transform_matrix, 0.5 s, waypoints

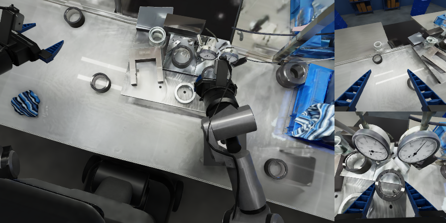R 480 -211 126, 64 16 -75, 25 -97 0, 73. L 433 325 230, 78 -20 -59, -26 -96 -3, 101. Camera 225 -126 881, 13 4 -99, 28 -96 0
right matrix: 0.728 0.247 0.640 0.480 0.185 -0.969 0.164 -0.211 0.660 -0.002 -0.751 0.126; gripper: 0.073
left matrix: 0.563 -0.261 0.784 0.433 -0.174 -0.965 -0.197 0.325 0.808 -0.025 -0.588 0.230; gripper: 0.101

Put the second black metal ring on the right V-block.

right matrix: 0.722 0.246 0.647 0.483 0.181 -0.969 0.166 -0.211 0.668 -0.002 -0.744 0.130; gripper: 0.032
